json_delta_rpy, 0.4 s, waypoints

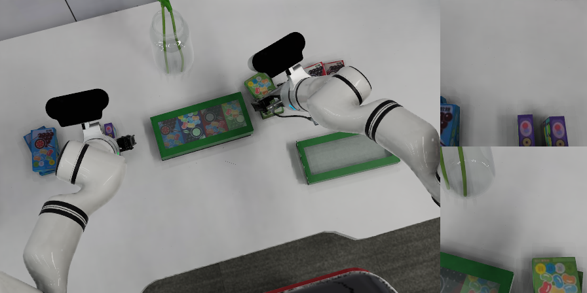R 484 -147 36, 39 12 -91, 31 -95 0, 53. L 465 183 50, 37 -1 -93, -3 -100 0, 24. Camera 130 57 1077, 26 -7 -96, -27 -96 0

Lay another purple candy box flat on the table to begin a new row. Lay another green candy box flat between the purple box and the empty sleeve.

{"right": {"position": {"x": 0.5, "y": 3.9, "z": -1.5}, "rotation": {"roll": 0.2, "pitch": -0.3, "yaw": 0.1}, "grip": 0.63}, "left": {"position": {"x": 0.4, "y": -1.7, "z": -1.9}, "rotation": {"roll": -0.3, "pitch": 0.0, "yaw": -0.3}, "grip": 0.15}}
